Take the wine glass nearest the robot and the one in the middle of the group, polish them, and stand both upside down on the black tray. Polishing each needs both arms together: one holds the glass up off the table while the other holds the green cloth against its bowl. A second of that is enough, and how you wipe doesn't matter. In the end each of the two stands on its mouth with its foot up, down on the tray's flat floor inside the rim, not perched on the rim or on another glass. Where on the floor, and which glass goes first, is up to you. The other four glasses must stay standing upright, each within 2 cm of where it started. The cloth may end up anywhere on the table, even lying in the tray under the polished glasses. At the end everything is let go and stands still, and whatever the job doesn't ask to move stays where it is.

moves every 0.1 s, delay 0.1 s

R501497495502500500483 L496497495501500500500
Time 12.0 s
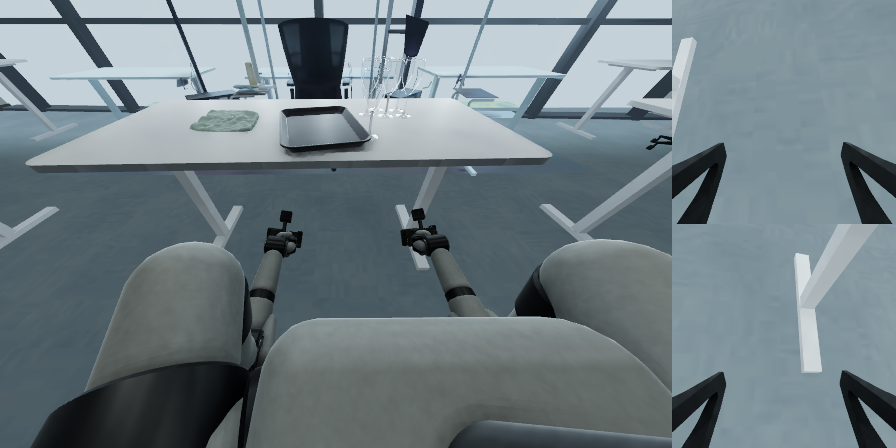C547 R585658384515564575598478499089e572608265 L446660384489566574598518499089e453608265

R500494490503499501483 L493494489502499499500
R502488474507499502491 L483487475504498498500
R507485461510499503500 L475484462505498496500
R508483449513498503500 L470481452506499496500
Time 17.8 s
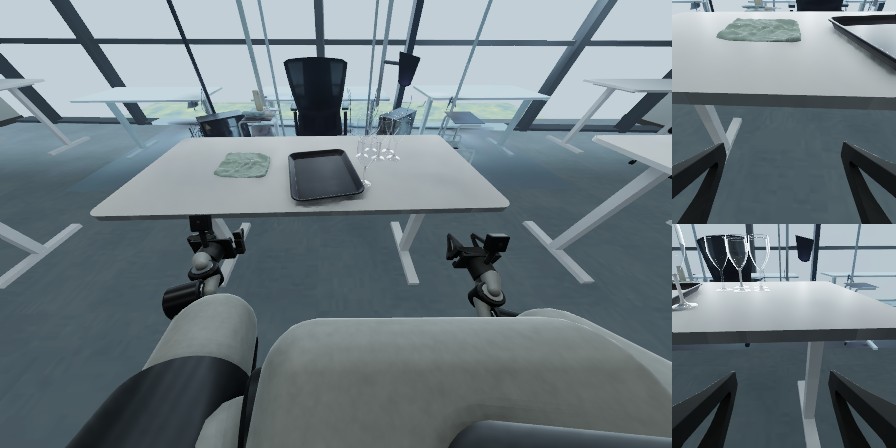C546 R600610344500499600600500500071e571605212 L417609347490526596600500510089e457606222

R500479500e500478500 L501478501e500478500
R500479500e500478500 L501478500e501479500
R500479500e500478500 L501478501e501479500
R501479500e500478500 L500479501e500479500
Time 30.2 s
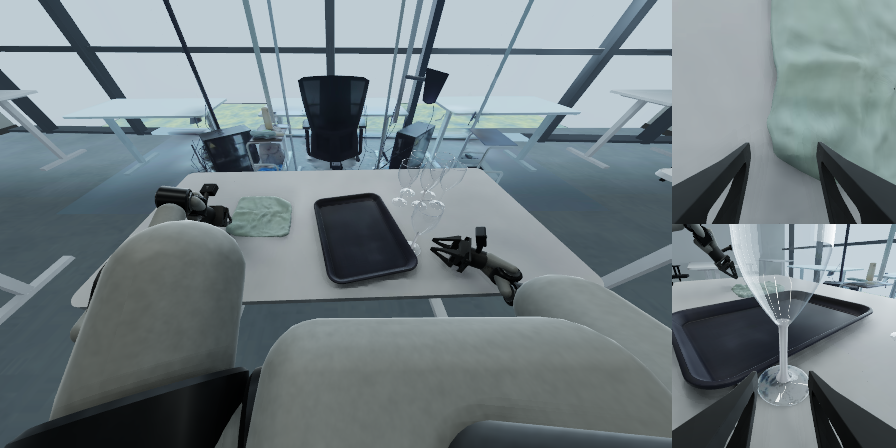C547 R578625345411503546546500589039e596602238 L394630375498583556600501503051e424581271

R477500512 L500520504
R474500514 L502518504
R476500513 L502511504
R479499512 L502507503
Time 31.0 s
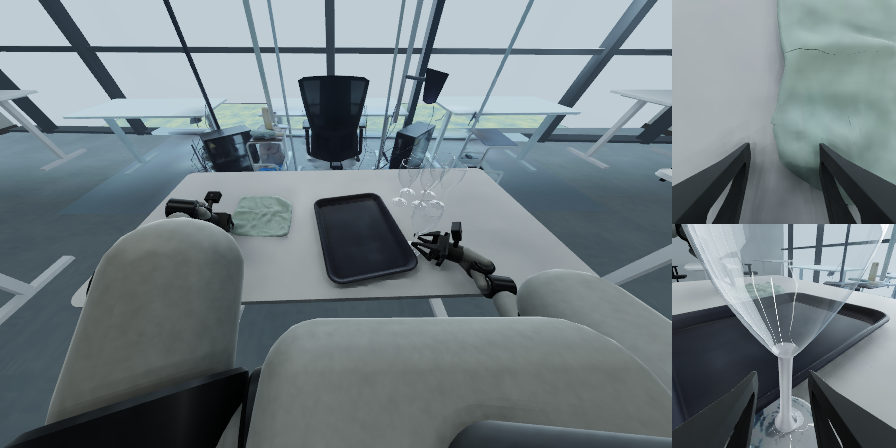C547 R565626351411503546546500589039e593604241 L393638376498582557600501503051e426582273

R498499502 L504505499
R498499502 L504505499
R498499501 L503505499
R498499501 L504505499
R499499501 L504505498
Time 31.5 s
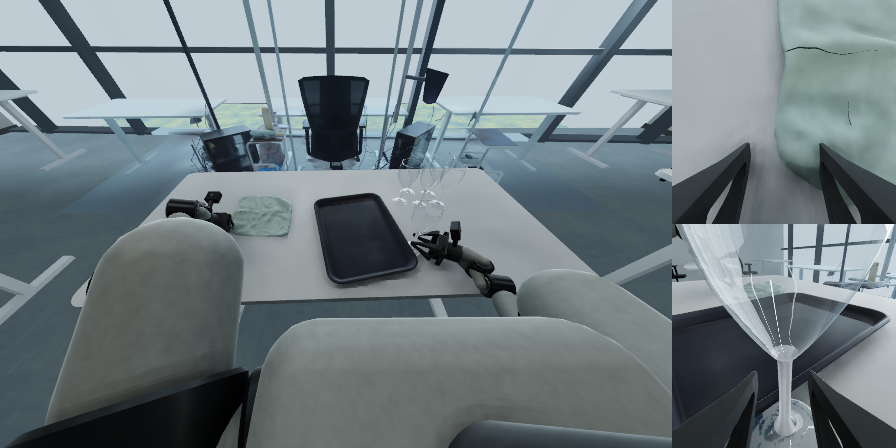C547 R565626352411503546546500589039e593604241 L393638377498582557600501503051e426582273

L503504498
L502504498
L502503498
L502503499
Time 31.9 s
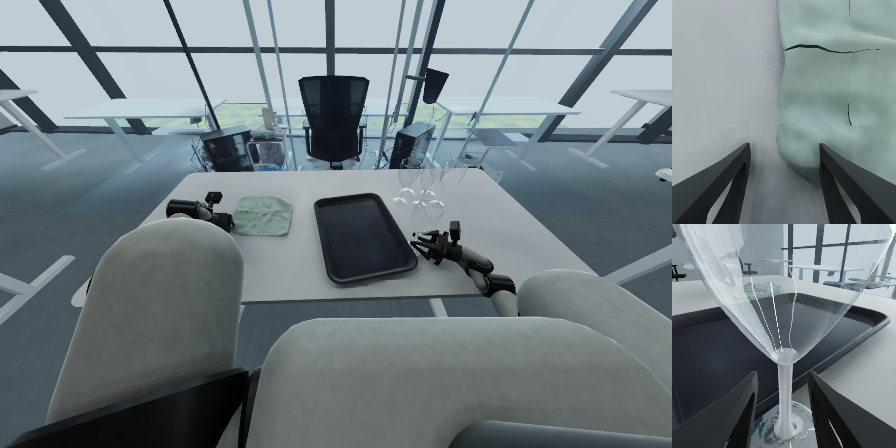C547 R564626352411503546546500589039e593604242 L393639377498582557600501503051e426582273

L502503498
L502502498
L501502498
L500502498
L500502498
L501502498
L500502498
L500502498
L500502498
L500502498
R500499500500500500461 L500502498499500500460
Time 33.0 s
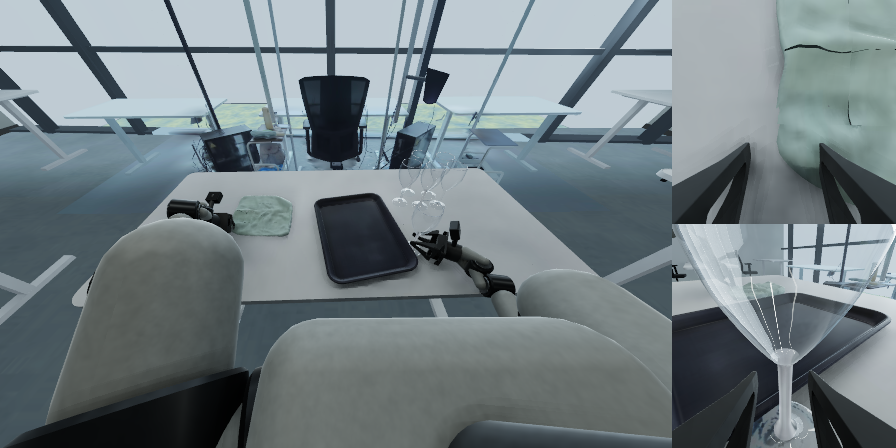C547 R564626352412503546546500589039e593604241 L394639377498582557600501502051e427583273

R500499500500500500461 L500502498499500500460
R500499500500500500476 L498502498499500501462
R500499500500500500492 L497502497499500501483
R500499500500500500492 L498502497499500500492
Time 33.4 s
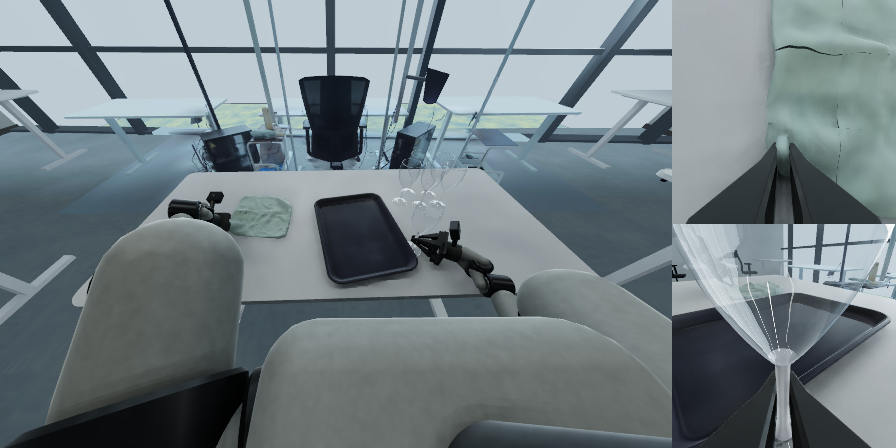C547 R564626352412503547547500588009e593604241 L394639377499582557600501502009e427583273

R499499499500500500492 L498502497499500500492
R499499499 L498502497499500500492
R505497501 L498496497
R511495502 L499490497
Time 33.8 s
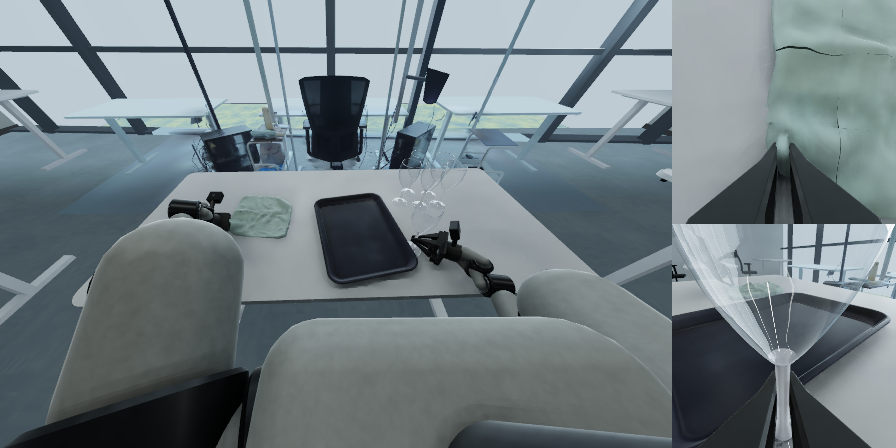C547 R564626352412503547547500588009e593604242 L394639377499582557600501502008e427583273

R518490504 L502476498
R522482506 L502461501
R519471506503501499492 L505449507502503503492
R516464506504501499492 L506440512503506506492
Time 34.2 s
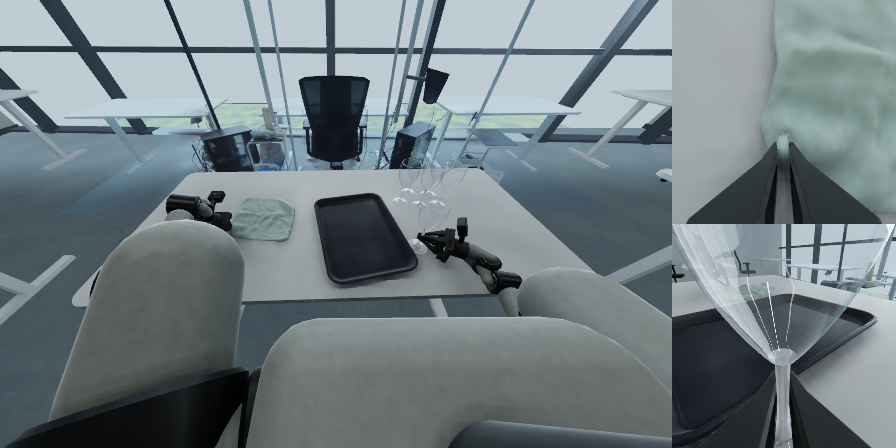C547 R572622354412504548548500588009e595603242 L398633373500585552600499500008e424581272

R502453506510505497492 L514434514502512507492
R491447508515509495492 L522430516501516508492
R475455511519510491492 L523429516500517509492
R467470513520512488492 L522428516501517509492
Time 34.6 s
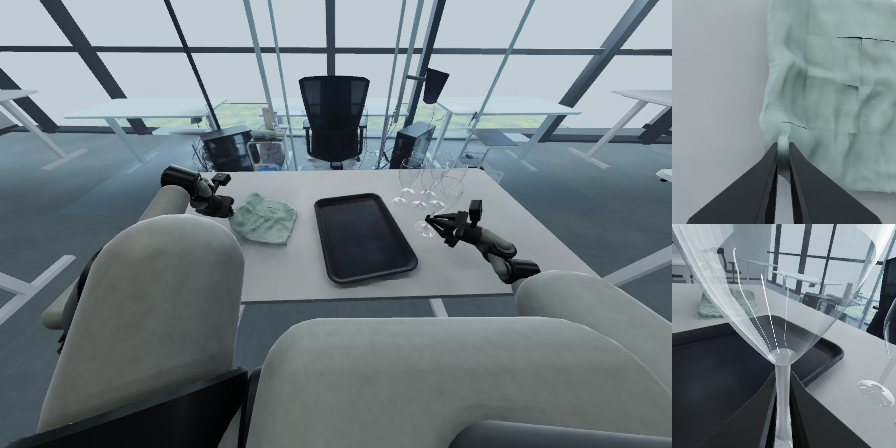C547 R570604357417502556555483582009e596602240 L407618375503587548599505484008e420572273

R460477515521512486492 L523429515502516510492
R458478515521511485492 L522430515503516511492
R458479517520511483492 L525436514503516509492
R457475518520511482492 L524439514504515509492
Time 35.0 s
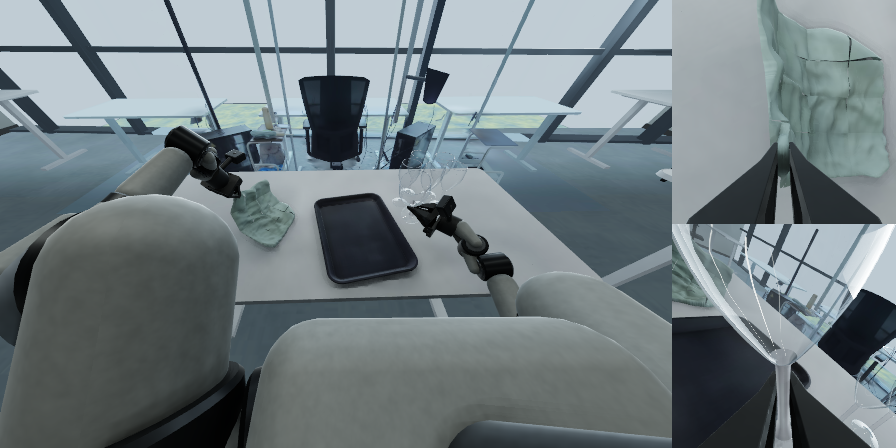C547 R553597364430502572559446560009e590606241 L420598378506590542590514459008e417554277

R452473518519510481492 L527442514505514509492
R451475519518510481492 L531443514505515509492
R445475518518508481492 L532445513504515509492e507459508
R442474518518508480492 L533445513505515508492
